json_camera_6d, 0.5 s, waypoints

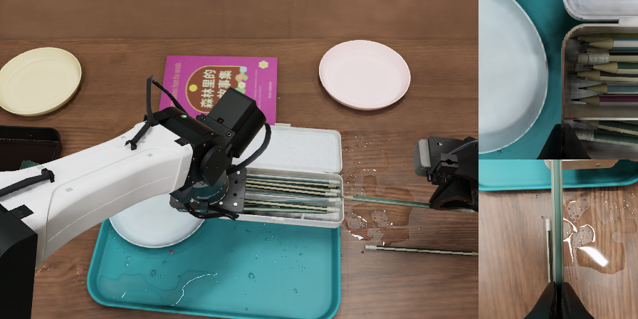R 282 61 634, -39 45 80, 13 -84 53, 5. L -39 64 710, 4 31 95, 100 7 -6, 2. Camera 729, -4 -52 -85
{"right": {"position": [0.282, 0.061, 0.634], "rotation": [-0.914, -0.307, -0.267, 0.126, -0.837, 0.532], "gripper": 0.005}, "left": {"position": [-0.039, 0.064, 0.710], "rotation": [0.086, -0.949, 0.304, 0.996, 0.071, -0.061], "gripper": 0.002}}

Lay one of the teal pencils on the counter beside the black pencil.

{"right": {"position": [0.341, 0.090, 0.677], "rotation": [-0.932, -0.257, -0.256, 0.086, -0.843, 0.531], "gripper": 0.002}, "left": {"position": [-0.039, 0.064, 0.710], "rotation": [0.086, -0.949, 0.304, 0.996, 0.071, -0.060], "gripper": 0.000}}
